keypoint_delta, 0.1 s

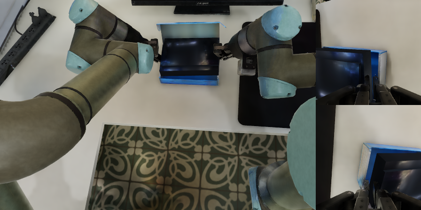R 85 794 503, -34 88 34, -94 -34 -4, 9. L -133 806 524, 50 87 2, -86 50 11, 8. Camera 902, -15 91 39, 99 16 0

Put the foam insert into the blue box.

R499502502504502499495498499 L501501502498503501505498500
